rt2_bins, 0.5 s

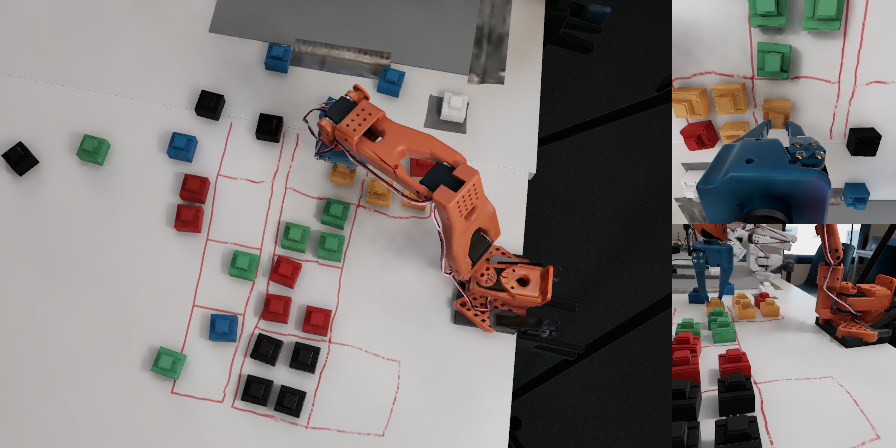R 200 -132 37, -2 -2 -100, 100 -6 -1, 15. Camera 150 212 896, 4 -29 -96, -99 -15 0

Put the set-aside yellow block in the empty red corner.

0 129 143 158 131 133 127 253
